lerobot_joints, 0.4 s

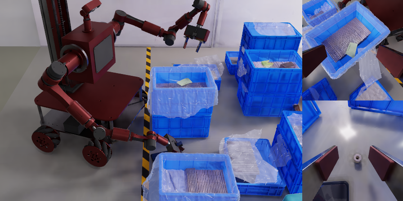R joints 138 -89 -134 -34 50 28 -22, 656 -90 59, 63 41 -66, 55 -84 0, 54. L joints -158 -76 103 -71 -72 130 65, 551 372 570, -17 -54 -83, -95 32 -1, 92. Camera 959 -1534 1463, -28 78 -56, 94 34 0
{"right_j1.pos": 138.0, "right_j2.pos": -89.0, "right_j3.pos": -134.0, "right_j4.pos": -33.6, "right_j5.pos": 49.9, "right_j6.pos": 27.7, "right_j7.pos": -22.2, "right_grip.pos": 58, "left_j1.pos": -157.8, "left_j2.pos": -76.2, "left_j3.pos": 102.6, "left_j4.pos": -71.0, "left_j5.pos": -71.6, "left_j6.pos": 130.0, "left_j7.pos": 65.3, "left_grip.pos": 100}

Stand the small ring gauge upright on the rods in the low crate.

{"right_j1.pos": 139.2, "right_j2.pos": -90.2, "right_j3.pos": -134.9, "right_j4.pos": -30.2, "right_j5.pos": 52.9, "right_j6.pos": 25.9, "right_j7.pos": -24.2, "right_grip.pos": 56, "left_j1.pos": -157.8, "left_j2.pos": -76.4, "left_j3.pos": 102.8, "left_j4.pos": -71.0, "left_j5.pos": -71.6, "left_j6.pos": 130.0, "left_j7.pos": 65.2, "left_grip.pos": 100}
